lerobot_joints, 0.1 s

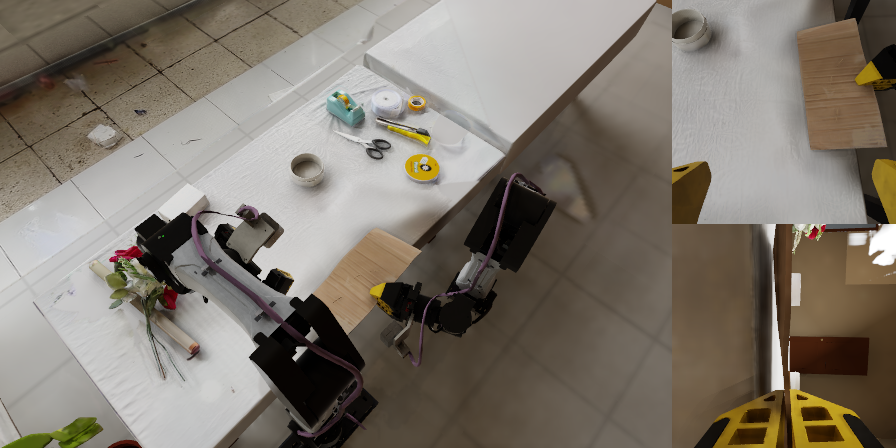R joints 99 134 38 76 77 -71, 107 48 22, 93 35 -8, 6 5 100, 2. L joints 2 85 74 -82 45 94, 243 203 202, -1 -70 -71, -100 1 1, 94. Camera -111 393 915, 37 -39 -84, -72 -69 0
{"right_j1.pos": 99.2, "right_j2.pos": 134.2, "right_j3.pos": 37.6, "right_j4.pos": 75.6, "right_j5.pos": 77.5, "right_j6.pos": -71.0, "right_grip.pos": 2, "left_j1.pos": 2.1, "left_j2.pos": 85.4, "left_j3.pos": 73.7, "left_j4.pos": -81.6, "left_j5.pos": 44.8, "left_j6.pos": 93.6, "left_grip.pos": 100}

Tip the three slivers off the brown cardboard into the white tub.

{"right_j1.pos": 99.3, "right_j2.pos": 134.8, "right_j3.pos": 37.4, "right_j4.pos": 77.9, "right_j5.pos": 75.1, "right_j6.pos": -72.9, "right_grip.pos": 1, "left_j1.pos": 2.1, "left_j2.pos": 85.4, "left_j3.pos": 73.7, "left_j4.pos": -81.6, "left_j5.pos": 44.8, "left_j6.pos": 93.6, "left_grip.pos": 100}
